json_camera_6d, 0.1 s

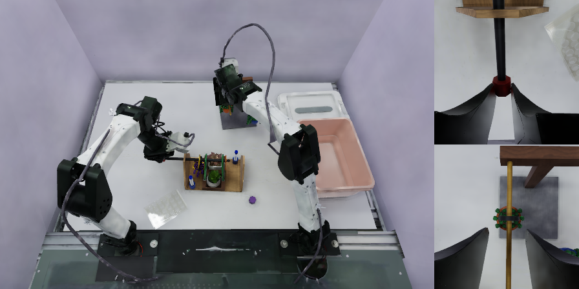R 40 -181 1023, -8 -31 95, 99 -11 5, 50. L -196 46 933, 35 50 79, -4 85 -52, 22. Camera 948, 0 -52 -86
{"right": {"position": [0.040, -0.181, 1.023], "rotation": [-0.087, -0.945, -0.316, 0.993, -0.108, 0.049], "gripper": 0.050}, "left": {"position": [-0.196, 0.046, 0.933], "rotation": [0.935, -0.155, -0.319, -0.037, 0.853, -0.521], "gripper": 0.022}}

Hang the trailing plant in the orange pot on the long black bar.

{"right": {"position": [0.040, -0.190, 1.031], "rotation": [-0.082, -0.941, -0.328, 0.993, -0.106, 0.057], "gripper": 0.050}, "left": {"position": [-0.196, 0.046, 0.933], "rotation": [0.936, -0.154, -0.317, -0.036, 0.853, -0.521], "gripper": 0.000}}
